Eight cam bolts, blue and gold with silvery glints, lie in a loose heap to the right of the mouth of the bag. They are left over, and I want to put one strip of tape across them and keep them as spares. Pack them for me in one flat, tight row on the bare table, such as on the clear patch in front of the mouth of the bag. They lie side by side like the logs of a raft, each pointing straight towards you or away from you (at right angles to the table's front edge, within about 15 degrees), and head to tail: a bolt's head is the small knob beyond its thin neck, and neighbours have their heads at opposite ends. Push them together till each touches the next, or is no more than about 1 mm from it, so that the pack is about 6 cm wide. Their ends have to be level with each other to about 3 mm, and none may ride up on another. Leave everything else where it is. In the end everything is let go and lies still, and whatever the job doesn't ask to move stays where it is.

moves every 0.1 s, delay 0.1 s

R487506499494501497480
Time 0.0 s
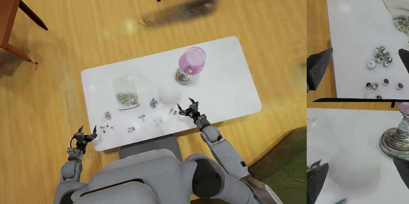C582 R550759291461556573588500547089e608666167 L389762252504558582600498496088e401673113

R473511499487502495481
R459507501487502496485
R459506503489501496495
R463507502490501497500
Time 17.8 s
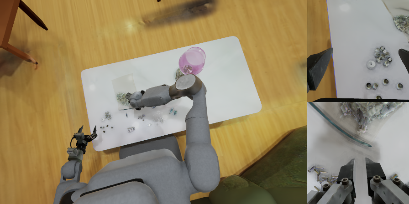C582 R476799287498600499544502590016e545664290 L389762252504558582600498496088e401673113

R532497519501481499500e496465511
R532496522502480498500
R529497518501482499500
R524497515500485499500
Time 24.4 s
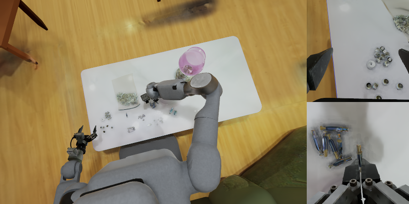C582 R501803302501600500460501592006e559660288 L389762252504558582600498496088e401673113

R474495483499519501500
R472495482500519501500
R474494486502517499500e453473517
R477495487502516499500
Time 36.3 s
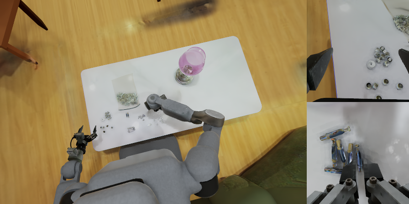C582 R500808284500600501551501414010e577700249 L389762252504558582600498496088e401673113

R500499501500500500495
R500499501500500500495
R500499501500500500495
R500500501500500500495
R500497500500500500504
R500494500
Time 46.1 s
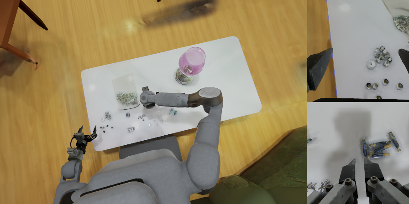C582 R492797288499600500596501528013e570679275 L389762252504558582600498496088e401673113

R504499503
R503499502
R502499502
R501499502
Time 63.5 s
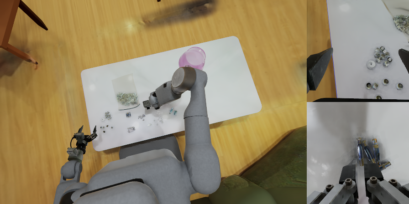C582 R504807289500600499472501596011e539648294 L389762252504558582600498496088e401673113

R499500500500500500494e504502500
R500500500500501500495
R500500500500500500495
R500500500500500500495
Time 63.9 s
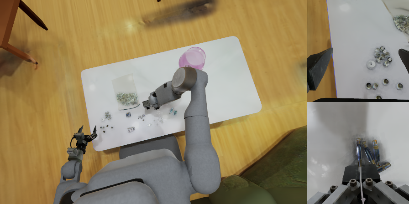C582 R504807289500600499471501596007e540648294 L389762252504558582600498496088e401673113

R500497500500500500504
R500494501
R500489500
R500485500
R500490500
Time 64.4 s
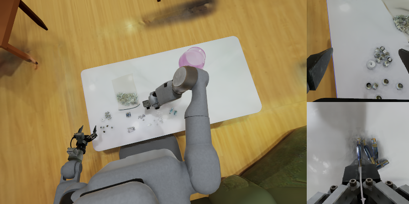C582 R504805289500600499471501596007e540646295 L389762252504558582600498496088e401673113

R499496501
hold
hold
R494497496500508500500
R487495493500517500500
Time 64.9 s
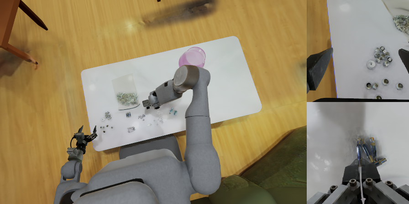C582 R504803290500600499473501596007e541645295 L389762252504558582600498496088e401673113

R479495489499519501500
R476495487499519501500
R474496487500520501500e493508499
R474497486499520501500e488507499
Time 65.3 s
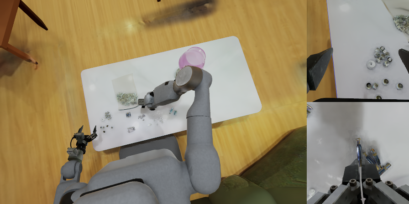C582 R497801286500600499502500600007e543648294 L389762252504558582600498496088e401673113

R474498488500518500500
R474498489500518500500
R473499487499519501500
R473500488500519501500e488511497
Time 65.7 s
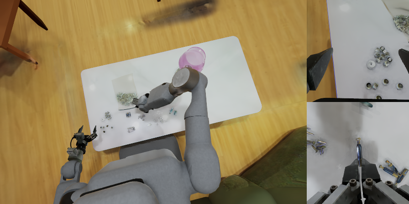C582 R487800282500600499530501595007e540652293 L389762252504558582600498496088e401673113

R473501488500519501500e485511497
R473501488500518500500
R474501489500519500500
R473502488500519501500
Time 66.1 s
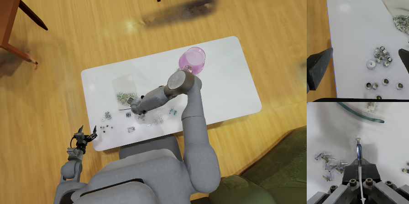C582 R477800277500600500557500582007e536658292 L389762252504558582600498496088e401673113

R473503488500519501500
R474503487500519501500e499529489
R474504488500519501500e501532487
R477505487498518501500
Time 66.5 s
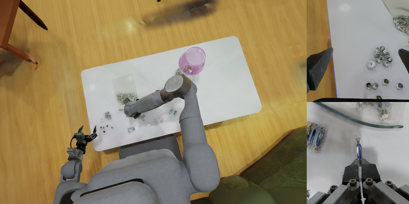C582 R467801273500600501577500564007e533666289 L389762252504558582600498496088e401673113

R484504492499512500500
R486503494500510500500
R489504494500510500500e504522489
R490504494500509501500e506523488
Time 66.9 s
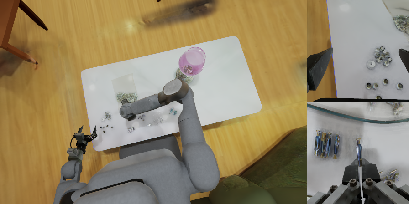C582 R461802270500600501588500548007e532673286 L389762252504558582600498496088e401673113

R492504493499509501500
R495503497499506500500
R494503498499508500500
R493503497500512500500e504518488
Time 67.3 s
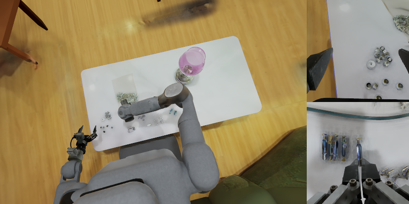C582 R458804269499600500593501538007e533679282 L389762252504558582600498496088e401673113

R495503497500510500500e506519488
R496503494499508501500
R499503499500508500500
R500502500500505500500
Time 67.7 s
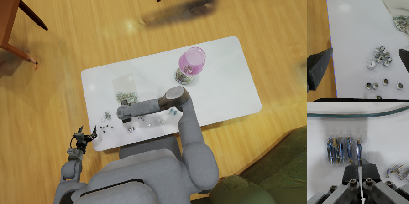C582 R456804268499600500597501525007e534684279 L389762252504558582600498496088e401673113

hold
hold
hold
R499503499
R498506500
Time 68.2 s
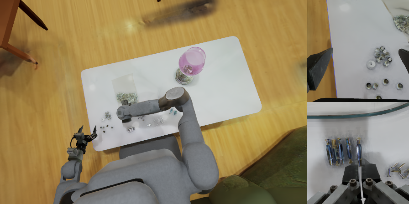C582 R456805268499600500597501523007e534685279 L389762252504558582600498496088e401673113

R498506500
R499505499
R500504499e502509493
R500502499e503509493
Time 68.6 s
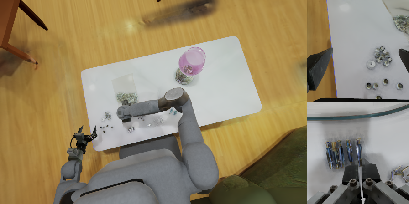C582 R456807268499600501597501523007e534686278 L389762252504558582600498496088e401673113

R500501497
hold
hold
hold
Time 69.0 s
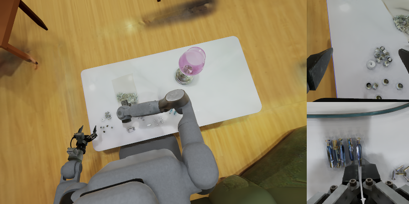C582 R456807267499600500597501522007e534688276 L389762252504558582600498496088e401673113

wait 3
R500500500500500500514
R500500500500500500505
hold
hold
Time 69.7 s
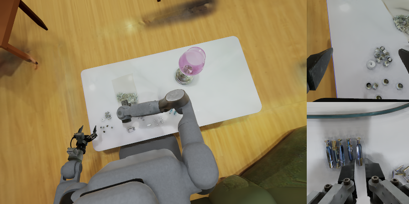C582 R456807267499600500597501522014e534688276 L389762252504558582600498496088e401673113

hold
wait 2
R500496500
R501492501
R500486501
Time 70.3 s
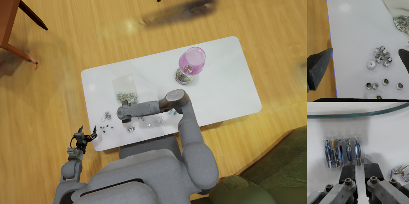C582 R456807267499600500597501522012e535688277 L389762252504558582600498496088e401673113

R500482501
R512485507500496500500e520497503
R525490514500491500500e530495503
R523496511499494500500
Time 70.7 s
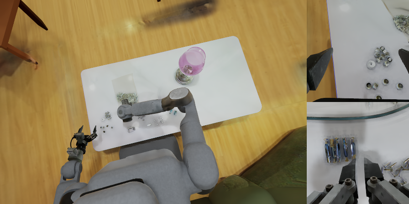C582 R460801270499600501596500527012e539686278 L389762252504558582600498496088e401673113

R522497511499495501500
R525496514500492501500
R534496519501492500500
R521497511500495500500
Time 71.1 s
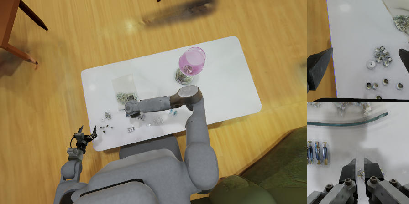C582 R470800275499600500593501537012e550682280 L389762252504558582600498496088e401673113

R521497511500495500500e519494500
R525497513500492500500e523491501
R533498517500492500500
R520498511500495500500
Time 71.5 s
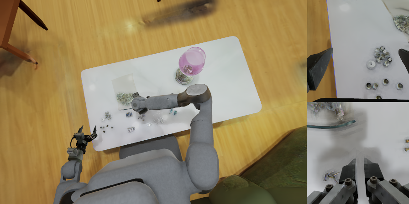C582 R481799280499600500589501546012e558678280 L389762252504558582600498496088e401673113

R521498511500495500500
R525497512500492501500
R535497518500492500500e519475507
R532497516500492499500e513474508
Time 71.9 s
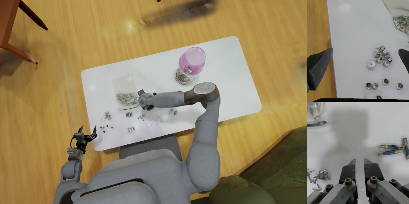C582 R491799285498600499584502554012e566673281 L389762252504558582600498496088e401673113

R527497516501492499500
R521497511500493500500
R515498506500496500500e501482507
R511498506500497500500e496480510
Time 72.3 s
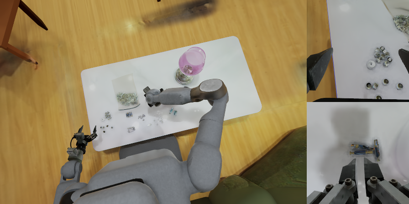C582 R501798291499600499578501562012e570666283 L389762252504558582600498496088e401673113

R510498506500495499500
R508498506500496500500
R507498504500497500500
R507499503e491482509
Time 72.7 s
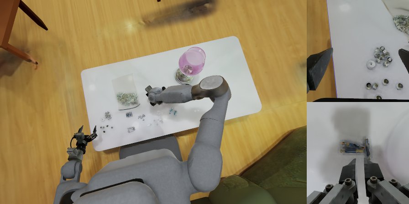C582 R505798293499600499575501566012e570660285 L389762252504558582600498496088e401673113

R505499502500498500500e487479511
R506497505501495499500
R505498504501496500500
R501499500
